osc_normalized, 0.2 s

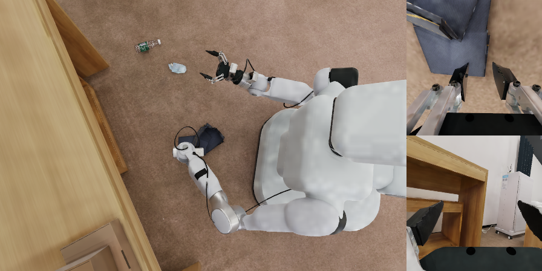R 457 -315 503, 91 -4 42, -9 -99 10, 98. L 489 44 54, 11 -5 -99, -20 98 -7, 36. Camera 363 163 1441, 3 -17 -98, -98 -19 0

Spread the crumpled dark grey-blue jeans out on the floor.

[0.000, 0.000, 0.000, 0.000, 0.000, 0.000, -1.00, -0.005, -0.003, -0.053, -0.050, 0.046, 0.003, 0.29]
